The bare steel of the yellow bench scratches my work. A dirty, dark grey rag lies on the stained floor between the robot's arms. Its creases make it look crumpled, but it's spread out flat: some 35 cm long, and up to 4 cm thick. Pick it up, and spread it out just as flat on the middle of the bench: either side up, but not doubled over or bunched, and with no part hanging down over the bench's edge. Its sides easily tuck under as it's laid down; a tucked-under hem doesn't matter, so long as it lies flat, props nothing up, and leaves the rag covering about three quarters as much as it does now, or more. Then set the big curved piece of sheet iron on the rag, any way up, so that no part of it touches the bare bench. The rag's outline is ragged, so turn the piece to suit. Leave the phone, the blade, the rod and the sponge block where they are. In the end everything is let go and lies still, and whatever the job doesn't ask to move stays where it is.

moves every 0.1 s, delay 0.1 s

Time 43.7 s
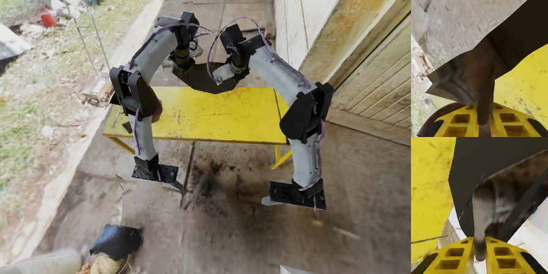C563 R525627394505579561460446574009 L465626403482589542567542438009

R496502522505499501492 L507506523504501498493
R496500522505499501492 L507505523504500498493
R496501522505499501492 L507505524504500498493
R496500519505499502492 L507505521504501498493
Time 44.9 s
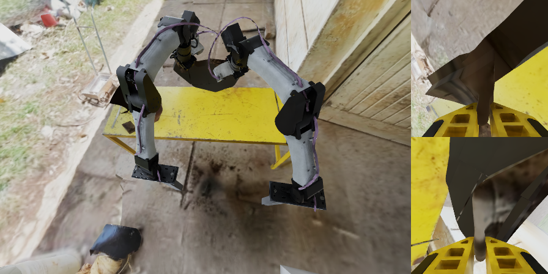C563 R526629401504577563460443572009 L466628410483588545567543440009

R498497501 L503499502
R498498500 L502498500
L501498500
hold
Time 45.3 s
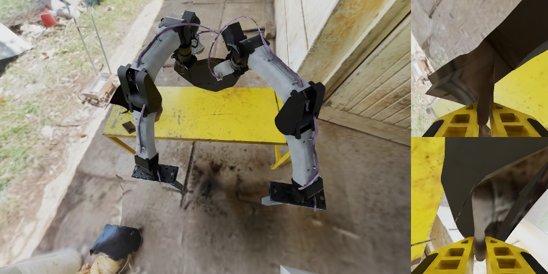C563 R526628402504576565461442571009 L467628411484587546568544441009

hold
hold
hold
hold
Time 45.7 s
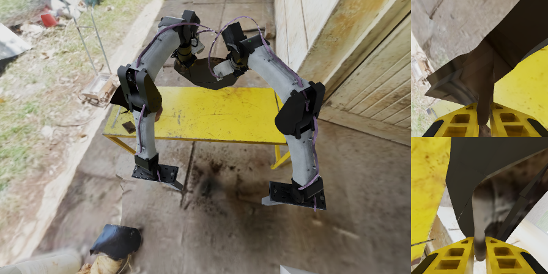C563 R526628402504576565461442571009 L467628411484587546568544441009

hold
hold
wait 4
R499507490496500500492 L499506490496500501493
R497513481492500501492 L497512481493500502493
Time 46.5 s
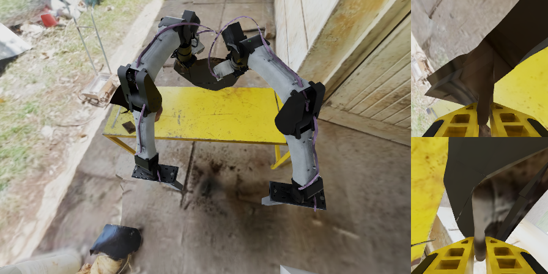C563 R526628402504576565461442571009 L467628411484588546567543440009

R495516469487500502492 L494515469490500502493
R493513458484500503492 L491515459487500503493
R492507451483501503492 L491507452487500502493
R493502448484502504492 L491500449488500502493
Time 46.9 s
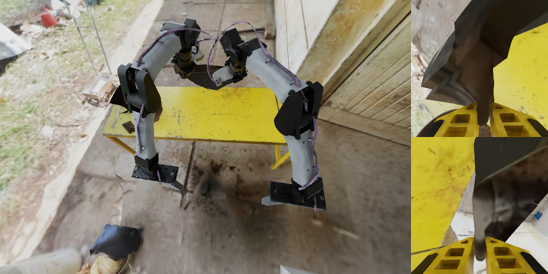C563 R524636394502585553460452578009 L465635403481592535566538435009

R495504448483502504492 L492506447487500502493
R495510448482502505492 L492514447486499502493
R495518451482502504492 L492524450485499502493
R495525453481502504492 L492529453485499502493
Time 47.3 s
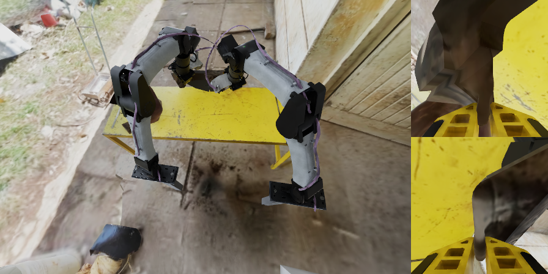C563 R522640382500592539462464585009 L463639390480595524565531431009

R496517463486502503492 L494521465489499501493
R497516464487501503492 L495519468491498501493
R497517462487501503492 L494519468492498501493
R498512466489501503492 L494515471493498501493
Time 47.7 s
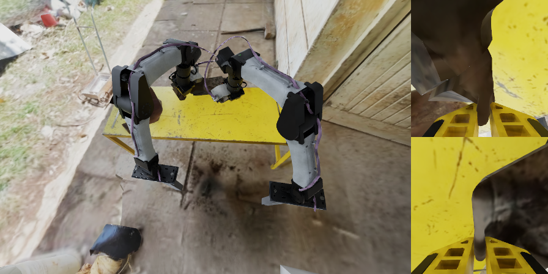C563 R520649373498597526464475590009 L462648381479597511564523427009

R496514465489501503492 L493518469493498502493
R494516464489500504492 L492521468493498502493
R495512467490500503492 L492518470494499502493
R495515466490500503492 L491520470494499502493
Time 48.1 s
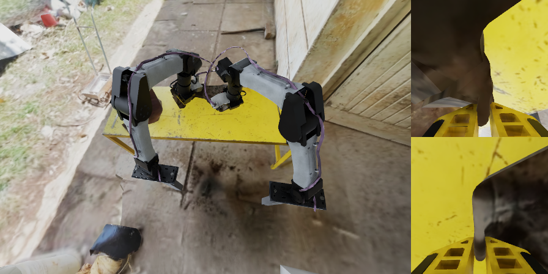C563 R519657364496599515465485592009 L461656372477597502564517425009

R494517467491500503492 L492522471495499501493
R497514471492501502492 L492517473496499501493
R497513473494501502492 L492517474497499502493
R497510477496501502492 L494515477498498501493
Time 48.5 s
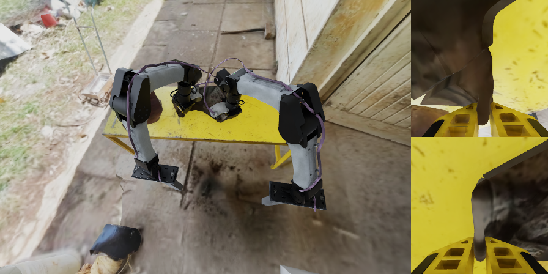C563 R518664358495600508465491593009 L459663367476597498564514424009

R497511476495501502492 L494516477497498501493
R497506480496501502492 L494512479497498501493
R497503482497501502492 L494510481
R498502483 L494508481
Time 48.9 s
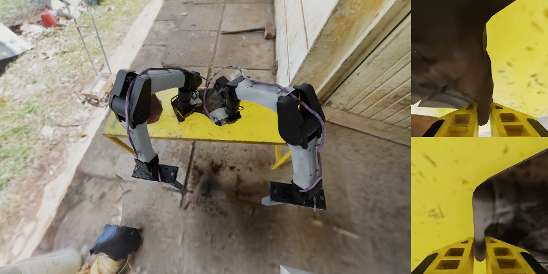C563 R517669354494600505465493594009 L459668363476597497564513425009

R498501483 L494507481
R498500483 L494505482
R498500484 L494505482
R498500484 L494505481497500502493
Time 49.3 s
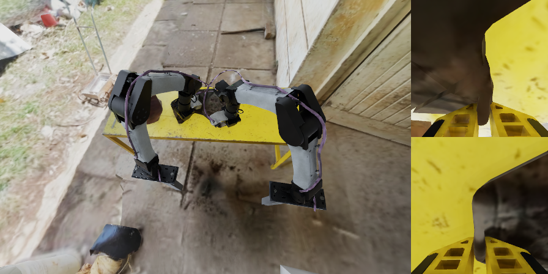C563 R517672352494600505466494594009 L458671361476597497565513425009

R498500484 L494506481497500502493
R499498485 L494504481497500502493
R499498486 L494503482496500502493
R499497486497499501492 L495502482496500502493
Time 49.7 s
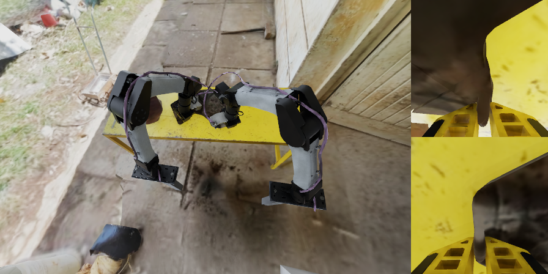C563 R517673351493600505467493594009 L458672361477597498565514425009

R499497487497499500492 L495502482496500502493
R499497487497499500492 L494502482495500502493
R499497487497499500492 L494502482495500502493
R499497488497499500492 L495502484495500502493
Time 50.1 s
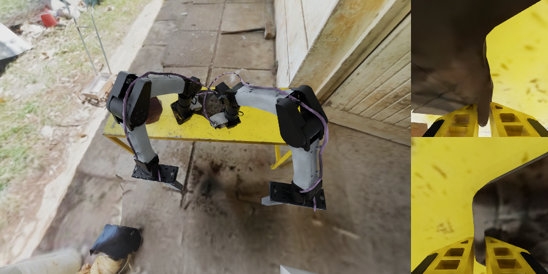C563 R516673350493600505466493594009 L458672360477597499565515425009

R500498491 L496502487496500502493
R501498495 L497501491496500501493
R501498498 L497501494497500501493
R501498500 L498500495
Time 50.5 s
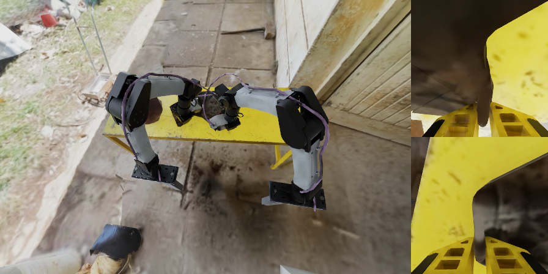C563 R516673347493600503466495594009 L457672357476597496565514425009

R501499501 L498500497
L498501498
R501499502 L498501498
R501500502 L498501499
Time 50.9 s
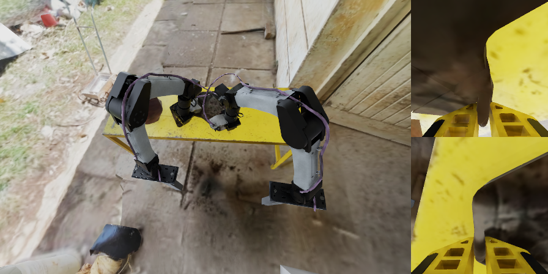C563 R516673347493600502466496594009 L457672357476597496565513425009

R501500502 L498501499
R501500502
R501499502
R501500502
R501500502
R501500502
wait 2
R501499502501500500522 L499500500500500501523
R501499502501500500522 L499500500500500501523
R501500501501501500517 L499500500500500500518
R502501499 L502500506
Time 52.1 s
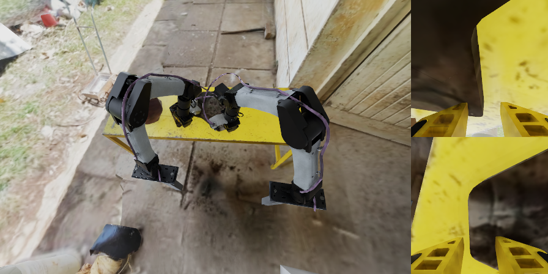C563 R515672348492600504465494594029 L456672354475596492564511424030

R503502498 L504499509504499499500
R504503498 L504499509504499499500
R504502498 L504499509504499499500
R503502498 L504499509504499499500
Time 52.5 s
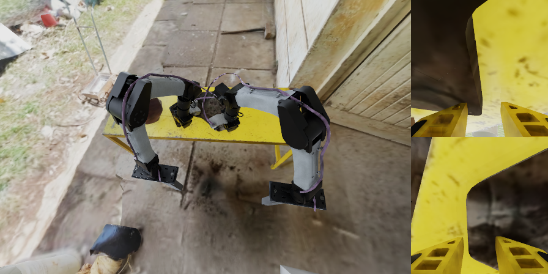C563 R516672348492600504465493594029 L456673354474596492564510424031

R502501498 L503499508504499499500
R502501498 L503498508504499499500
R502501498 L503499507503499499500
R501501499 L502499506
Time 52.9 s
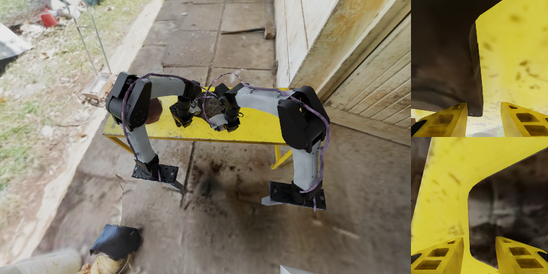C563 R516672348492600504466494594029 L457673355475597493564511424031

L501499502
L499500498
L498500497
L498500497
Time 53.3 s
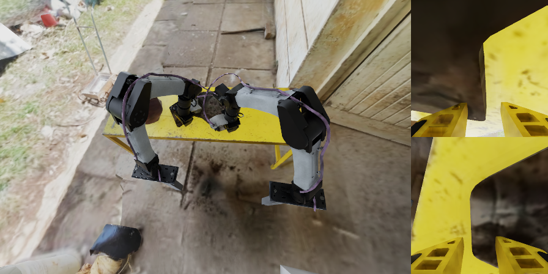C563 R516672347493600503466494594029 L458672357476597495565513425031

L498500497
L498500497
L498500497
L498500497
L498500497
L499500498
L499500498
R502479500 L503480500502493500500
R504458499 L506459503504486500500
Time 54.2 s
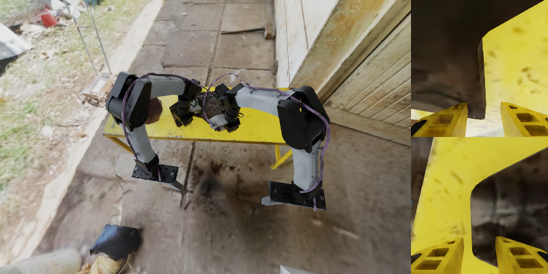C563 R516672347493600503466495594029 L457672356475597494565512425031

R510442499502507503500 L503447507508480498500
R515434498505513506500 L497443509511477496500
R522443496505519507505 L488448505510475496500
R525456497504523508505 L483452505509473495500
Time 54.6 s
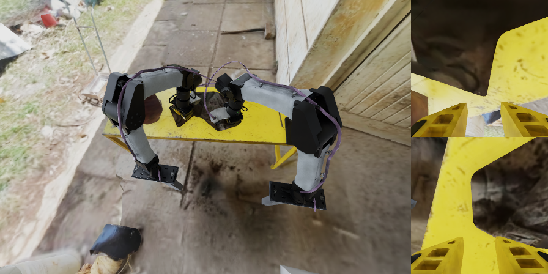C563 R518656347490599507472490596031 L459659359478597498577516438031

R525470496502525508505 L481456508510473494500
R524477495501526509500 L482457508510474493500
R522476497502526511500 L483456509511475492506
R520473499503526513500 L484456510511475491506
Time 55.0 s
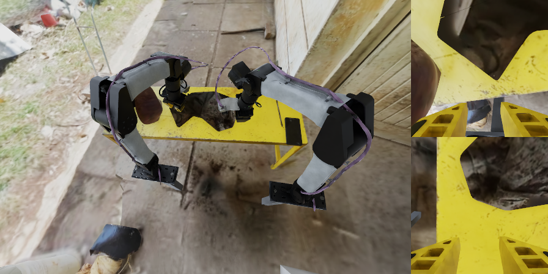C563 R527645347486598515497484599036 L452647362481598502591518462032

R518470501504525514500 L484459511511475490500
R516470501504525515500 L483461511510475490500
R516471500503524516506 L482465513510475490500
R516472500502524517506 L481467514510475489500
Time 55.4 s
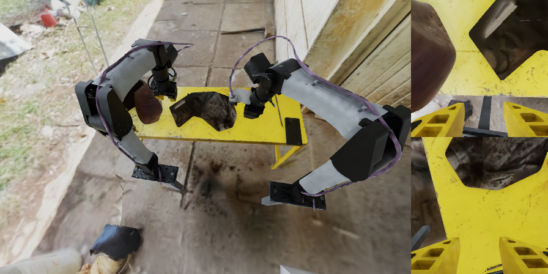C563 R535635346480595524524481595038 L446636366486599507598514488036

R516471502502524518506 L480471516510475489500
R515472502502523518500 L479473517511475488500
R515472501502523519500 L478476520511476488505
R515472501502522519500 L477479522511476488505
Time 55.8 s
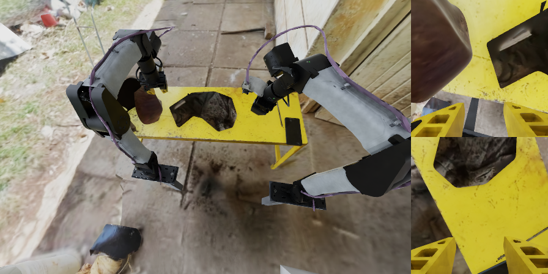C563 R542626346474591532550484585045 L437629371492599511599506515037

R508480501501515515500 L476482525511476488505
R500489502500508510500 L476487528510477488500
R495497502500503506500 L475492531509477487500
R494499503500501504500 L473496534509477487500
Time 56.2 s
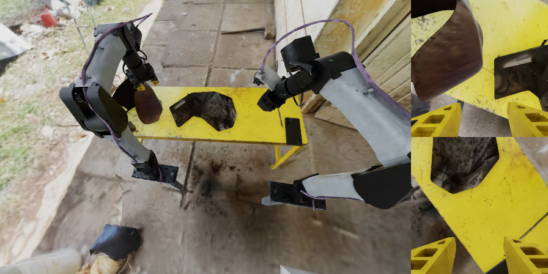C563 R546620346470587538565490575045 L426625377498599516590495543043

R495499503501500504500 L473496535509477487500
R495499503501499503500 L472494536510477487500
R495499503 L483493529510484490500
R496500503 L485493527509485491500
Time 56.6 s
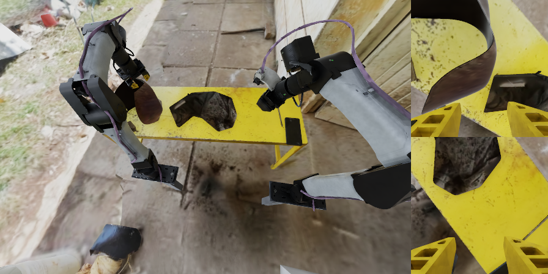C563 R546620346468587538565491575045 L417625383503598519578486561043

R498500503 L486493526509487491500
R499501503 L483493528509486491500
L486494522507490493500
L489494520507491494505
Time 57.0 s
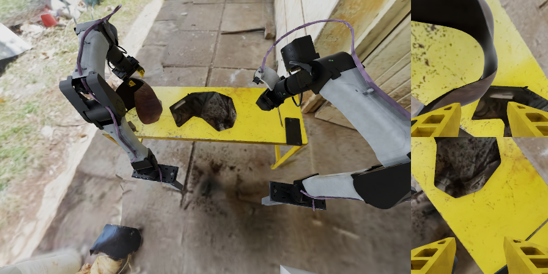C563 R545619346467586539565491575045 L412626388506597523567479571043

L492492519507493495505
R501502500 L491493517507493495500
L490494517507493495500
L491494516506494496500
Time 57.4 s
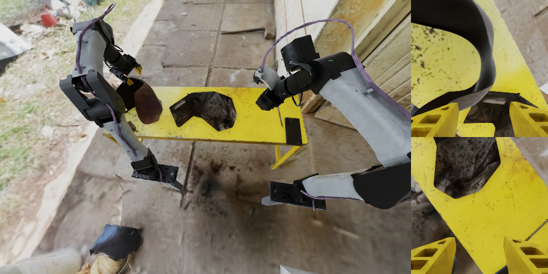C563 R545619346467586539565491575045 L409625391509596525560475576047

L491494517506494496500
L491493517506495496500
L492494514506495496500
L494494511505497497500
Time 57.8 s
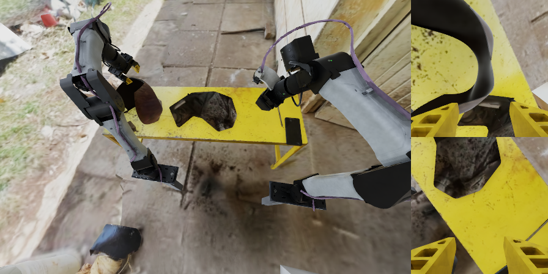C563 R545620347467586538565491575045 L406625393510596527555472579047

L497495509505498498500
L499495509505499499500
L499495509505500499500
L499495509505500499500
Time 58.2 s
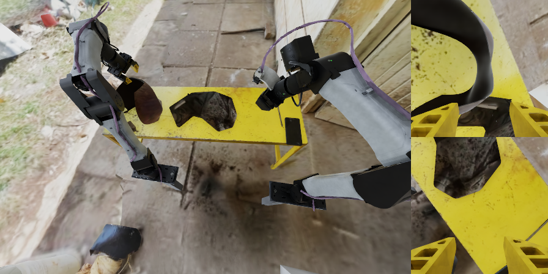C563 R545620347467586538565491575045 L406625394510596527553472580047

L498495509505500499500
L498495508505500499500
L498496507504500500500
L498496505
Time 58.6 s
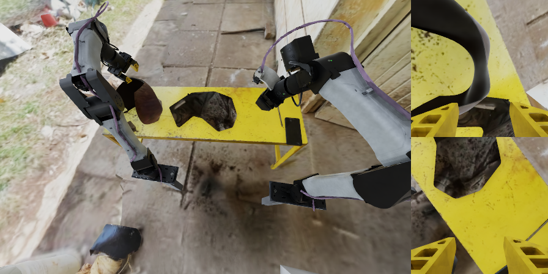C563 R545620347467586538565491575045 L406625395511595529553469579047

L499497503
hold
hold
hold
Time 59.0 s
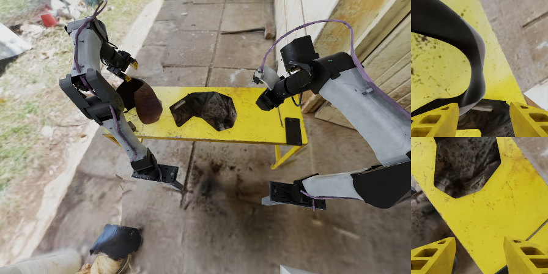C563 R545620346467586538565491576045 L405624396511594532553467578047

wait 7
L502515505
L504526510
L505530511499499500500
L505530511500499500494
L505526512501499501494
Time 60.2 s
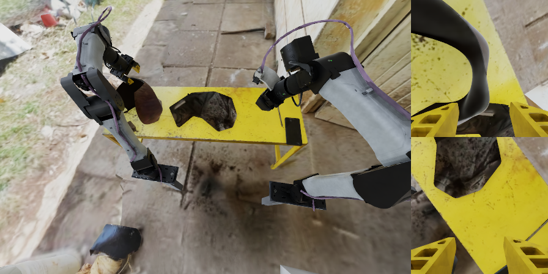C563 R545620346467586538565491576045 L405630397512595530552468579046

L505523510
L504518509
L503517507501500501495
L502516506500500501495
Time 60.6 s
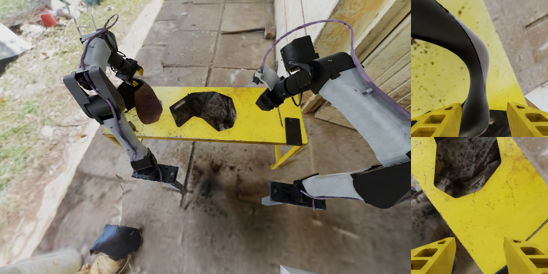C563 R545620346467586538565491576045 L406636400512594532551467579040

L503516504
L504515503
L504515502
L504515502
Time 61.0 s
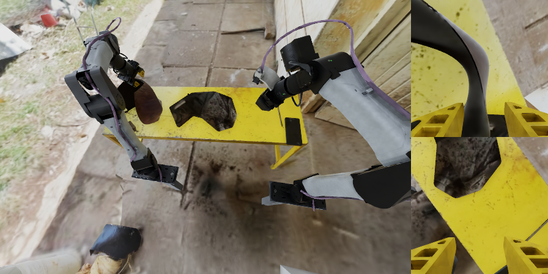C563 R545620346467586538565491576045 L407639401512594532551467579037

L503514502
L503512501
L503509500
L503507499
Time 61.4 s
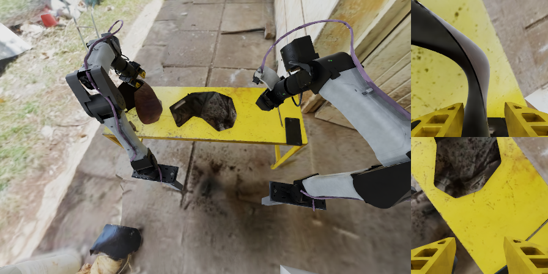C563 R545620346467586538565491576045 L406641402512594532551466579037

L503507498
L504507498
L503505498
L501502499
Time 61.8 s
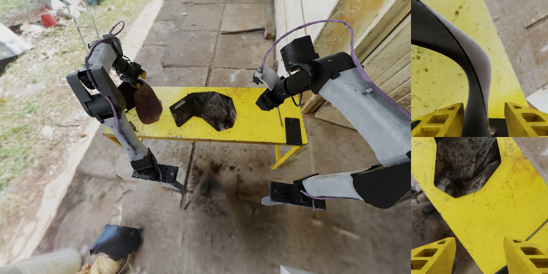C563 R545620346467586538565491576045 L407642402511594531552467579037

hold
hold
L500500500500500500463
L500500500500500500463
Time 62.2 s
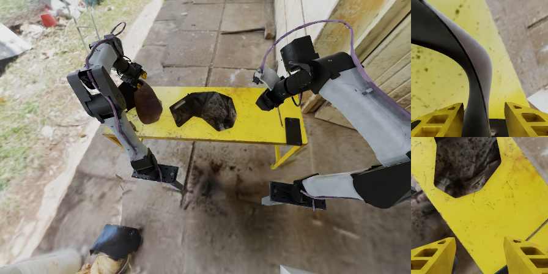C563 R545620346467586538565491576045 L407643402511594531552468579015

L500500500500500500486
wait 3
L500487500
L500474500
L500459500
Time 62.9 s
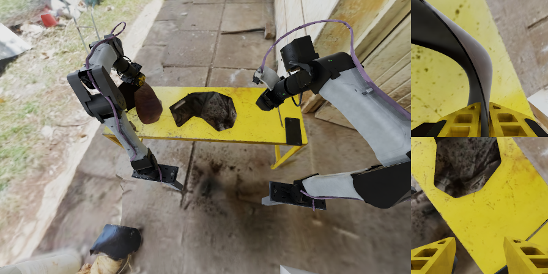C563 R545620346467586538565491576045 L407643402511595530552468579005

L500445500
L501433499504500500496
L502431496503500500496
L503451492
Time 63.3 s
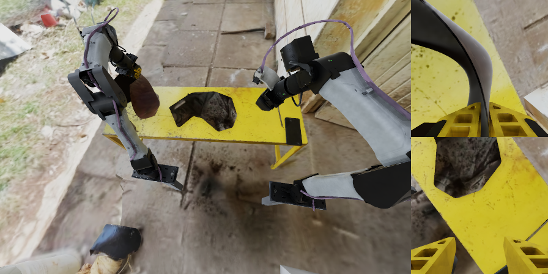C563 R545620346467586538565491576045 L407630404511594532552468579006

L504472489
L505489487497500498496
L504493490
L502489495
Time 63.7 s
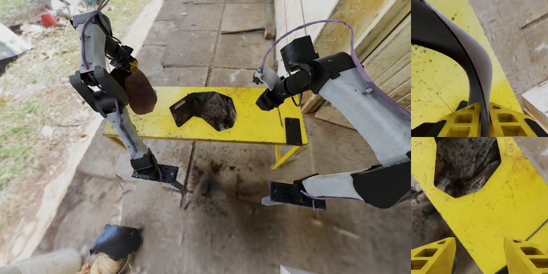C563 R545620346467586538565491576045 L407624403511595529551470580006

L502486498503500500496
L502486499503500500496
L501486499503500501496
L500488500503500501496
